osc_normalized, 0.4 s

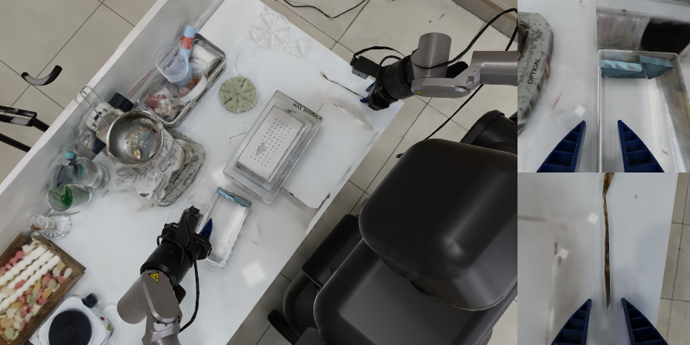R 240 -377 31, 29 6 -96, 19 -98 -1, 29. L 353 164 59, 14 -67 -73, -96 -27 7, 31. Camera 197 129 1200, 11 -13 -99, -76 -65 0

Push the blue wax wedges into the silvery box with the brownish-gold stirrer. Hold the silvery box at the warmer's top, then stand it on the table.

[-0.067, -0.018, 0.227, -0.002, 0.000, 0.005, 0.11, -0.017, 0.079, 0.255, 0.007, -0.004, 0.006, 0.12]
